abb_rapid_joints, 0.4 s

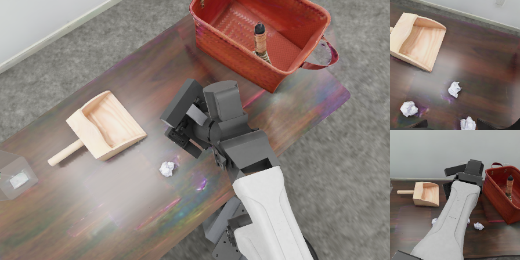R joints -39 67 59 -46 -22 -33, 144 246 167, 5 67 -74, 100 -1 7, 74. Camera 13 162 757, 21 13 -97, 55 -84 0
MoveAbsJ [-39.0,66.5,59.3,-45.6,-22.4,-32.6], vmax, fine, tool0;
g_MoveTo 73.5;

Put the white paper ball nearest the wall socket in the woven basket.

MoveAbsJ [-52.0,74.0,57.1,-51.7,-27.7,-50.0], vmax, fine, tool0;
